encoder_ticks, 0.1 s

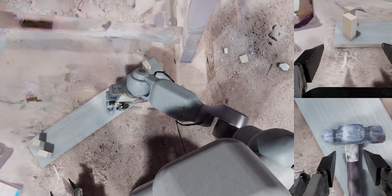R joints -41 87 -10 60 -32 -35 -52, 438 66 47, 9 36 -93, 96 -26 -1, 43. L joints 114 -69 -32 -85 -28 -34 -4, 210 404 133, 91 18 -37, 19 -98 0, 83. Camera 113 70 1455, 20 -9 -97, -43 -91 0
1576,3038,1936,2730,1684,1653,1458,43,3345,1264,1684,1076,1733,1664,2006,83

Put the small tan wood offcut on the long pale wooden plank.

1535,2975,1940,2875,1683,1597,1423,44,3345,1264,1684,1076,1733,1664,2006,83
